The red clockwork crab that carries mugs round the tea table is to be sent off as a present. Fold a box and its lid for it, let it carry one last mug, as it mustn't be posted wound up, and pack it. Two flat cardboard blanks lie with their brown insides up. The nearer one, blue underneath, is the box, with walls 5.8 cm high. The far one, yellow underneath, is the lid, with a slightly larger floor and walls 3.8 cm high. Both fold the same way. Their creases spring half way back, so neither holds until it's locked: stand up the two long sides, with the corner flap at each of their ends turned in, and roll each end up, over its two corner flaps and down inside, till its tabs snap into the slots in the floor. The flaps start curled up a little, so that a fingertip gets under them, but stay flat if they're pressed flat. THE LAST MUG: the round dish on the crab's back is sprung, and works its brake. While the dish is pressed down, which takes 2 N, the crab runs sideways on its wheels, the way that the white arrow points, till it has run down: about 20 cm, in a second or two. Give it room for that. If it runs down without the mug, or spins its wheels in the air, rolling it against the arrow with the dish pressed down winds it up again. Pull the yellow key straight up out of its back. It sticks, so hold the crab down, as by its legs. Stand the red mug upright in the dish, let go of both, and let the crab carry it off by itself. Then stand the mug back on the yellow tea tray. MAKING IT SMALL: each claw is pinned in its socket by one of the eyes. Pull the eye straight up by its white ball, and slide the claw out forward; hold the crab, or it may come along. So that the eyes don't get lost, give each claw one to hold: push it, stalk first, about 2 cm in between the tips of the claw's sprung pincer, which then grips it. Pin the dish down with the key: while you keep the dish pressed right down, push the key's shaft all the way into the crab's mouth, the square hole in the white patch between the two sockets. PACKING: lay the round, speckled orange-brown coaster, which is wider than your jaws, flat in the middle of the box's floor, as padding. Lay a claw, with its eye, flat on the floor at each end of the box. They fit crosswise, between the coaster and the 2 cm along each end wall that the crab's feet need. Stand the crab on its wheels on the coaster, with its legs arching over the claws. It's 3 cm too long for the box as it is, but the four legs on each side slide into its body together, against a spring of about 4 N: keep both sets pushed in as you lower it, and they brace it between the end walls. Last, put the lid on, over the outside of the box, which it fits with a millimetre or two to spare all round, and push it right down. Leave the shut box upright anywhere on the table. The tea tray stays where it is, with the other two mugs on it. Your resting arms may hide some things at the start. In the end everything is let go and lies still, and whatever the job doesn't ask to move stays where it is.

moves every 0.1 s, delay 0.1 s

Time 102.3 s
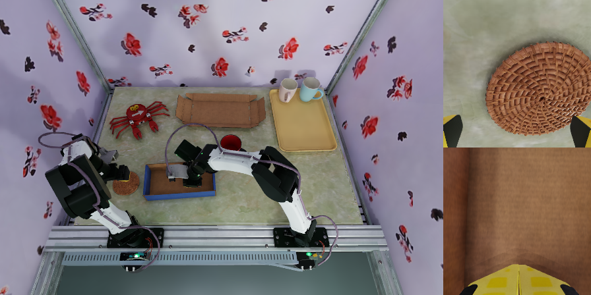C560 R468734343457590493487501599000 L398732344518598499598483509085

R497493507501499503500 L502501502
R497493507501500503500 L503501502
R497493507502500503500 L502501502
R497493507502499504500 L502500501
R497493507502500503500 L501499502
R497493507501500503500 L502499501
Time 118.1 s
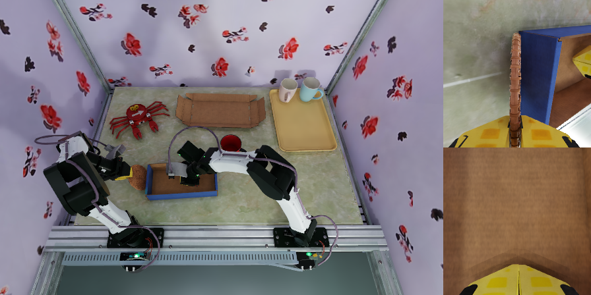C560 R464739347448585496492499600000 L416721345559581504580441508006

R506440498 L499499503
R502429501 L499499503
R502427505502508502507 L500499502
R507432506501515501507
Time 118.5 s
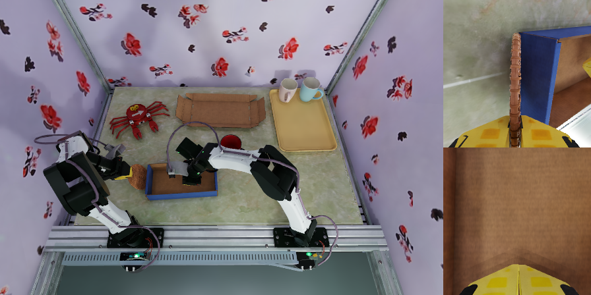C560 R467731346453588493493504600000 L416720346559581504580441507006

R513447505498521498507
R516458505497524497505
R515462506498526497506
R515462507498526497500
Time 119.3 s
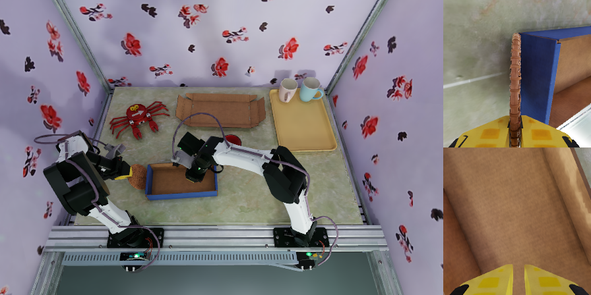C560 R476725346465594501534511593010 L416720346559581504580441507006

R511465505500520499500 L486475499
R509463506501518500500 L492470495500500501495
R508462507502517501500 L500467491500501502495
R508461508502517501500 L500460492502500503495
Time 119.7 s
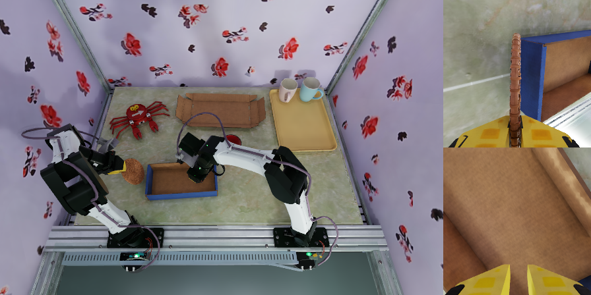C560 R480725346472596502552513584013 L412712348559581506580441506006

R510461508502520500507 L509457493507500506495
R512460509501522500507 L519456492511500507495
R510461509502518501500 L520466491508500505495
R511463508502518500500 L531480493501499498495
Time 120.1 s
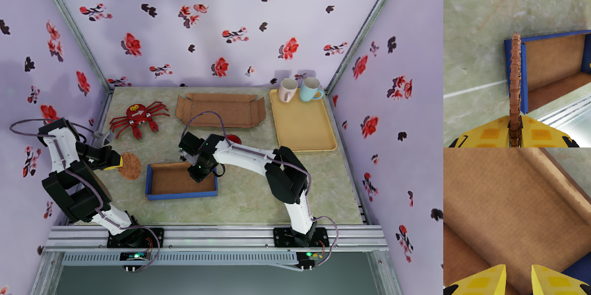C560 R483724346478597503567513573020 L414699347554583514584446499006

R512463508502519500500 L539493495494499491495
R511463509503518500500 L540499495492498489495
R513464509502519500506 L545501493490497488495
R515465510502520499506 L546502492489496488495
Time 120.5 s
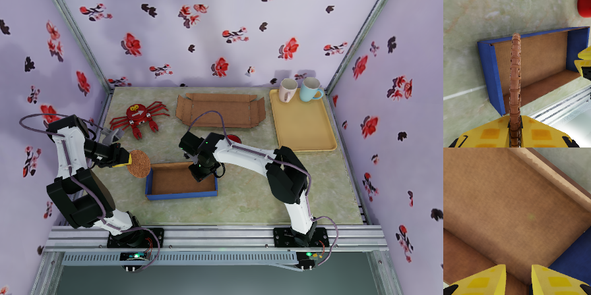C560 R485723346482598503576512563021 L423697347559580510581441498006

R514465510502519499500 L543501493491496490495
R515466511502520499500 L543501495495495492495
R516467510501520498500 L543502497499495494495
R516470510501519498500 L539502500502495495495
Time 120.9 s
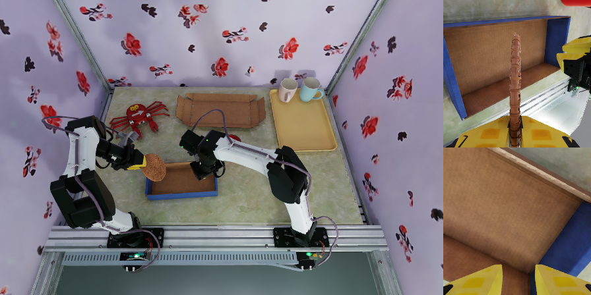C560 R488721346486599503586510550025 L437698345567574501574433505006

R517471510501519497507 L539503504503495495495
R518473509500520496507 L540504507504494495495
R518475508500519496500 L537505508504495495495
R519477508499520495500 L537509509505495495495
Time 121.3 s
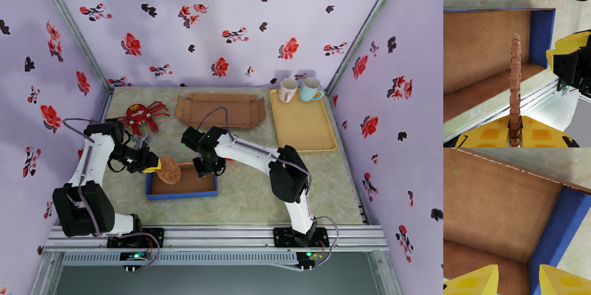C560 R491719347490599501593509535031 L450699343570571499571430506006

R521481508499522494500 L536514511505494495495
R519482508499518495500 L528513510505494496495
R517494507500515495500 L517517512506494496495
R514502506500512495500 L508519515508494497495
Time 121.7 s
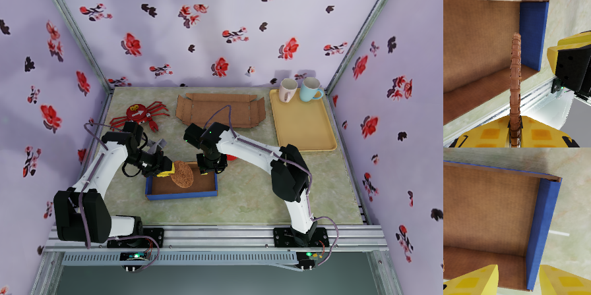C560 R494717348493600500598507519031 L461704342573569498569428509006

R512508505500511496500 L505523512508496498495
R511507506501508496500 L504516511508498498495
R508502508502506498500 L504512511509499498495
R503495510504504500500 L504512510508499498495
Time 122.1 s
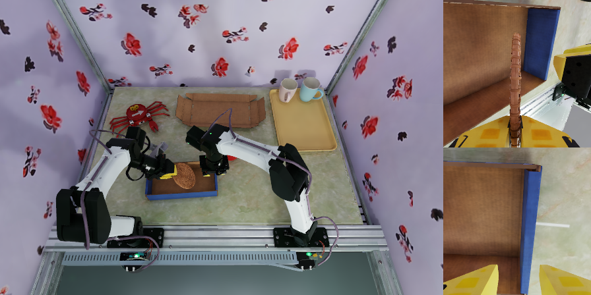C560 R497720346498600497599503511031 L461710343573568501568427511006

R503493510504503500500 L503514508506499499495
R503492509504503500500 L503514507506499499495
R503492509504503500500 L503513507505499499495
R503492509504503500500 L503514507505499499495
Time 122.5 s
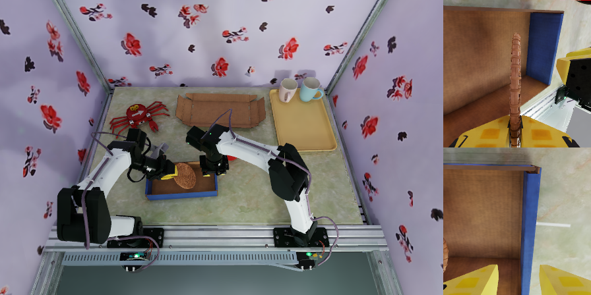C560 R496721347497600497599503510031 L461713343574568502567427510006

R504492509504502500500 L503514506505499499495
R504492509504502499500 L503513506505499499495
R504492509504502499500 L503509506504499499495
R504492509504502500500 L503506506504500499495
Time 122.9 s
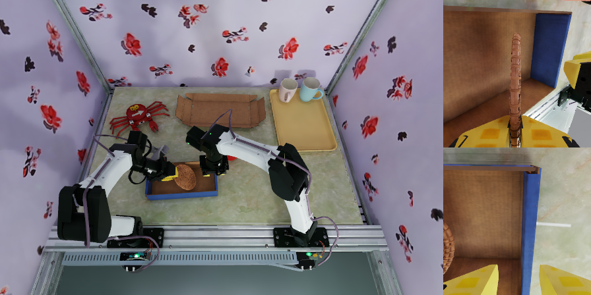C560 R496721347497600497599503510031 L461716343574568503567426510006

R503492509503502500500 L503505506504500499495
R504492509503502500500 L503504505505500499495
R503492509503502500500 L503503506505500499495
R503492508503502500500 L503503505505500499495
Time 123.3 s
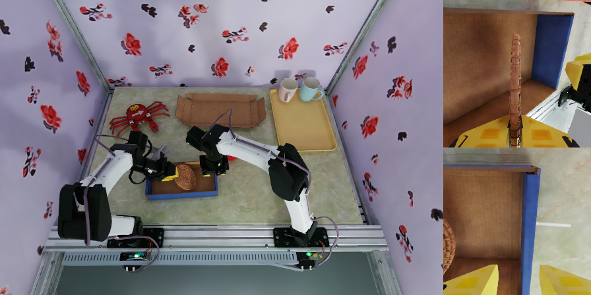C560 R497721347497600497599503510031 L461716344574568502567427510006

R503492508504502500500 L503503505505500499495
R503492508504502500500 L503503505505500499495
R503492508503502500500 L503503505505500499495
R503491508503502500500 L503503505505500499495
R503491508504502500500 L503503505505500499495
R503491508504502500500 L502502504504500499495
R503491508503502500500 L502501504504499499495
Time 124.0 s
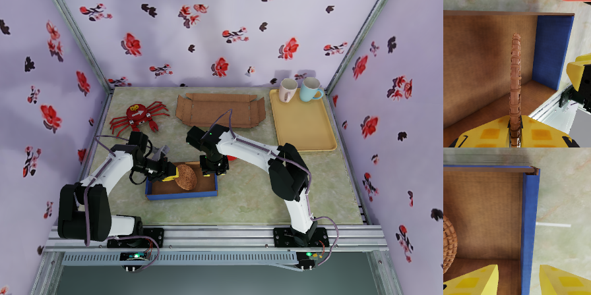C560 R497721347497600497599503510031 L462717344574567503567426509006

R503491508503502500500 L501499504503499500495
R503491508503502500500 L501499503
R503491508503502500500 L500498503
R503491508504502500500 L500498503
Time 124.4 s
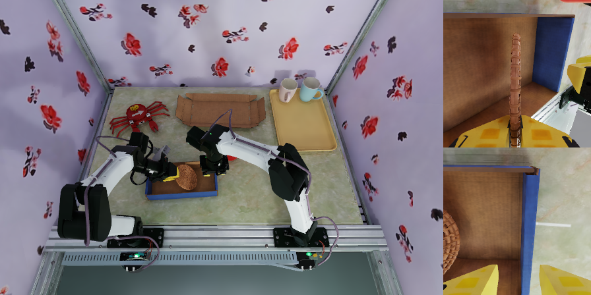C560 R497721347497600497599503510031 L462718344574567504567426509006

R503491508503502500500 L500498503
R502491506503501500500 L500498503
R501491505 L500498503
R501491504 L500498503
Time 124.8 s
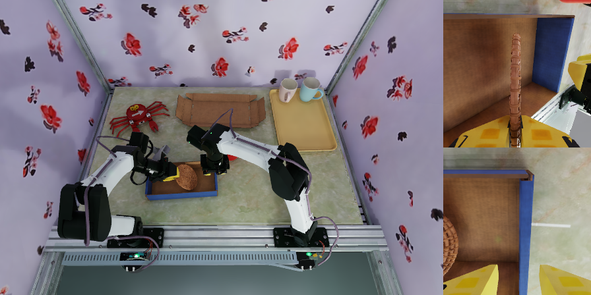C560 R497721348498600498600502509031 L462718344574567504567426509006

R501491504 L499498503
R500491504 L499498502
R500491504 L499498502
R500491504 L499498502
R500491504 L499498501
R500491504 L499498501
R501492503 L499498501
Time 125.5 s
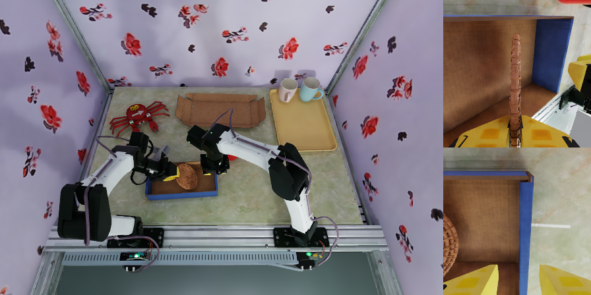C560 R497721348498600498600502509031 L462718344574567504566426509006

R502494502 L499498501
R503496500 L499498502
R503496500 L499498501
R502496500
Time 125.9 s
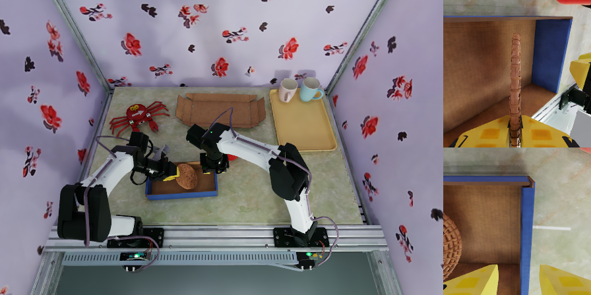C560 R497720349497600500600503509031 L462717345574567505566426508006

R502496499
R502496500
R502496500
R502496499
R503496499
R503496499
R503496499
R505505496499501498500 L499507501500500500504
R507515494499502497500 L499513501
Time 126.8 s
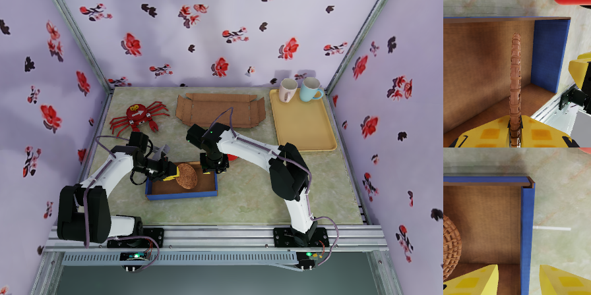C560 R497720349497600500600503509031 L462717345574567505566426507006

R507524494499502496500 L500519500
R506530494499501497500 L500522500
R500531498 L500517502499500500518
R497533500 L500511503499500500518
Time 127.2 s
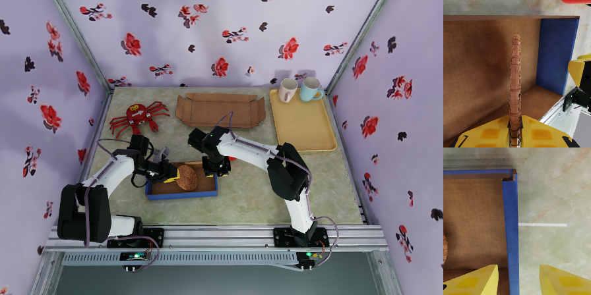C560 R500725348501600498600499507032 L462721344574567506566425507009

R496526501 L495512502499500508513
R495520501 L491516500497500515500
R496513500 L485519499496500520500
R497511499 L481519499496499522500
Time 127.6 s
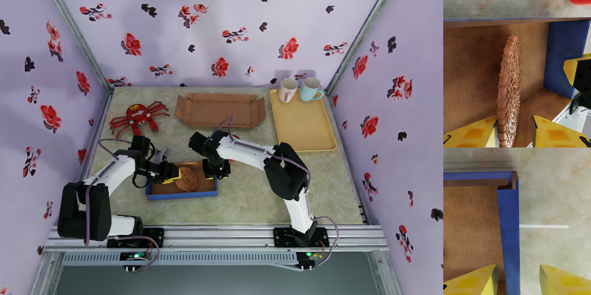C560 R499730348501600499600500507032 L462723344570571506570429506024

R499511498 L474512500496499517500
R499511498 L470505500497499512500
R500511498 L476486500498500508500
R500511497 L482473500498501506500
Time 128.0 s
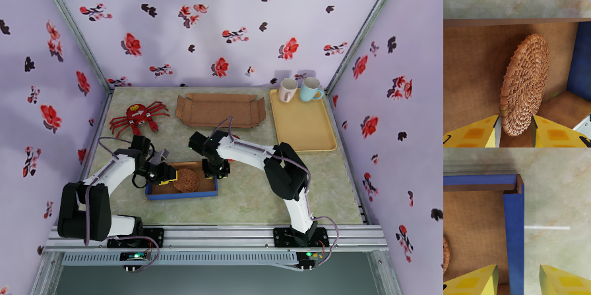C560 R499730348500600499600500506032 L455726344560579507579439508024

R500511497 L491464498498502504500
R500511497 L493472497498502503500
R500511497 L493477494497501503500
R500511497 L493481493495500503500
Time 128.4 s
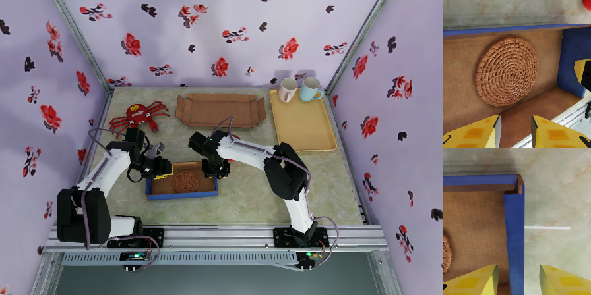C560 R499730348500600499600500506032 L454717346560580507580440506024

R500510498 L493479495497500503500
R500507499 L493479497498500503500
R499503500 L494483497498500503500
L494486497498500503500
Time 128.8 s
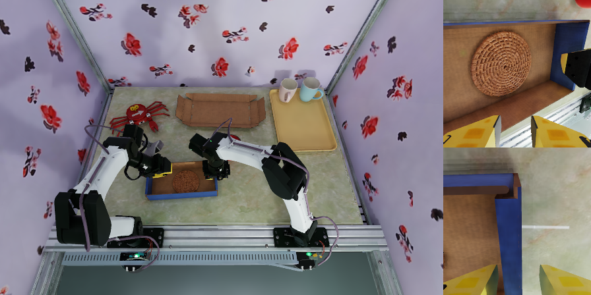C560 R499732348501600499600499506032 L454712345560580505580440507024

L494487497498500503500
L494487498499500503500
L494486498499500503500
L494488499499500503500
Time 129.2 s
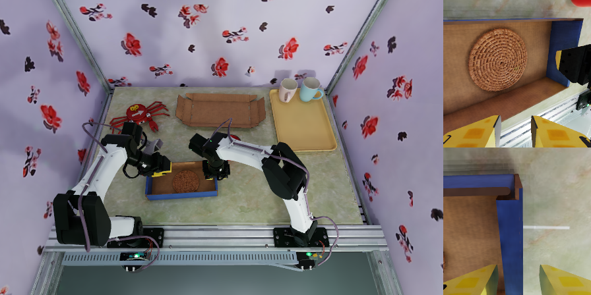C560 R499732348501600499600500506032 L454709345560580505580440507024

R500500499500500500494 L494491499499500503511
R500500499500500500494 L494494499499500503511
R500500499500500500488 L494495499499500503506
R500500499500500500488 L494495499500500503500
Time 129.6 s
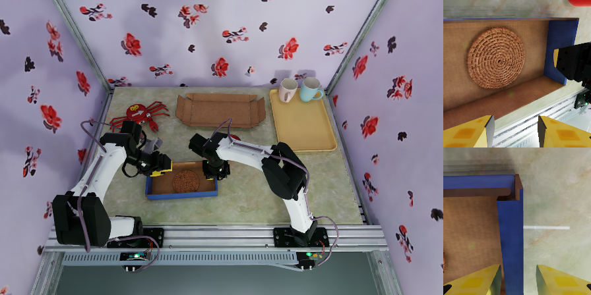C560 R499732348500600499600500506025 L454707344560580504580440507034

R500500499500500500488 L494495500500500503500
R500500499500500500491 L494496500500500503500
R500500499500500500492 L494496500500500503500
R501500499500500500495 L494496500500500503500
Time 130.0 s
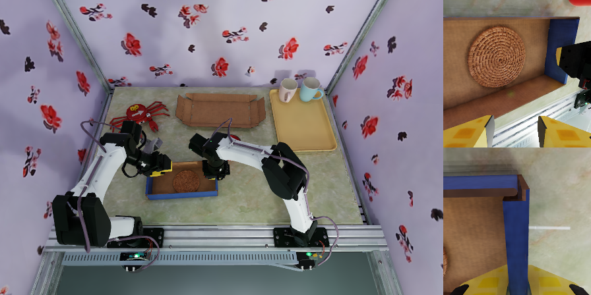C560 R499732348500600499600500506009 L454707344560580504580440508034

R501500499500500500495 L494496500500500503500
R501500499500500500495 L494496500500500503500
R501500499500500500504 L494496500500500503500
L495496500
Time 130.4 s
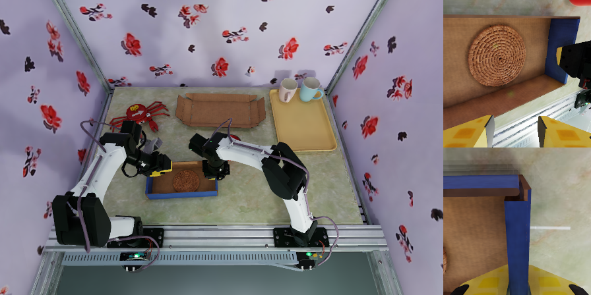C560 R499732348500600499600500506009 L454707344559581504580441508034

L496498500
L498499499
hold
hold
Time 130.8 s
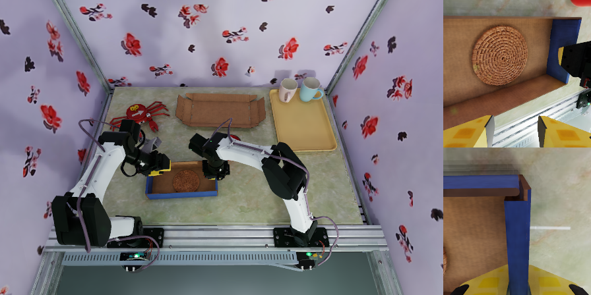C560 R499732348500600499600500506009 L453706344558582504581442507034

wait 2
L507512502500500503500
L515525503500500505500
L519533504499500507500
L523542503499500507500
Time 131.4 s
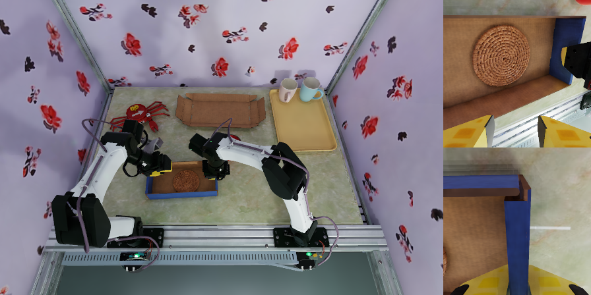C560 R499732348500600499600500506009 L455708344555583503583445506034

L522546507499498508500
L521546508499497508500
L521549509499496508500
L521549510499496508500
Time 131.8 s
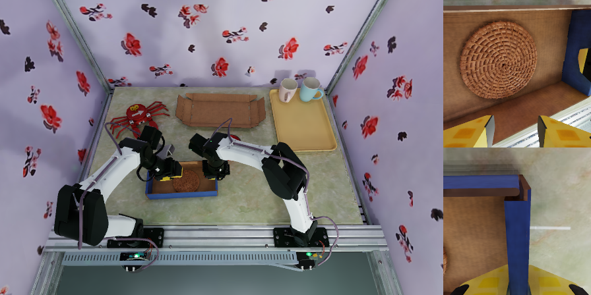C560 R499732348500600499600500506009 L462719343549587501587451504034

L518543508500496507500
L512538507500496505500
L506532505501496503500
L503532503500497502500
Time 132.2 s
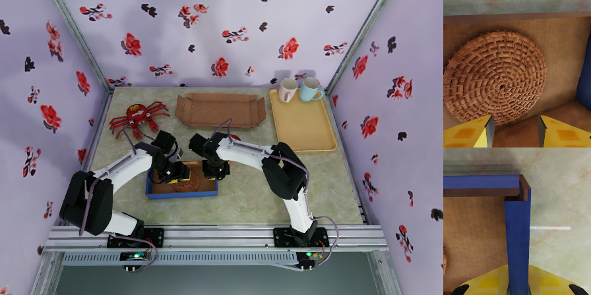C560 R499732348500600499600500506009 L466728345544590501590456505034

L502533500
L502527499
L502521498
L499515498
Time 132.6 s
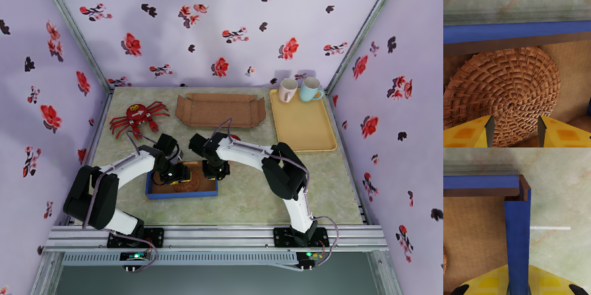C560 R499732348500600499600500506009 L466733346543590502590457506034

L494515497
L490515496
L488515496
L490514495
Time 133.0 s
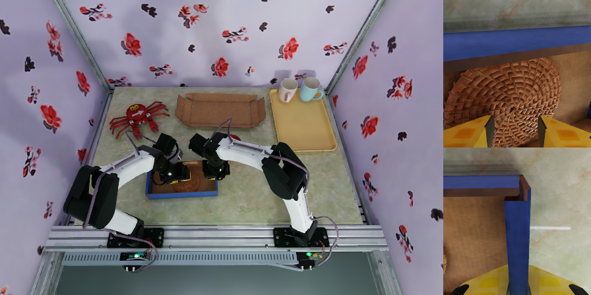C560 R499732348500600499600500506009 L465733348543590504590457506034

L494514493
L496498491497501501500
L496481490496500501500
L495460492497500501500
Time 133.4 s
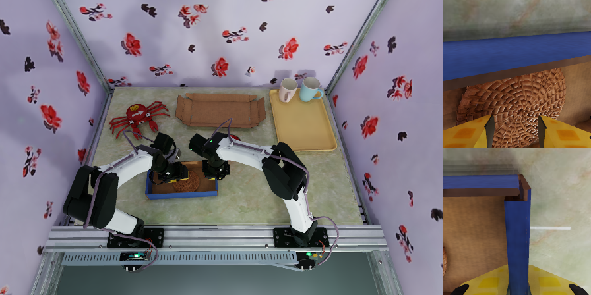C560 R499732348500600499600500506009 L464733347543590504590457506034

L494442496
L493436496
L490440490496500501500
L492465485493500502500
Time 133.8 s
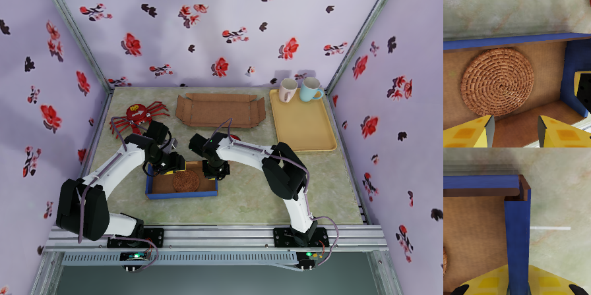C560 R499732348500600499600500506009 L463714350544590508590456504034

L494487484492501502500
L496503485492501501500
L498506490494500501500
L500504496497500500500
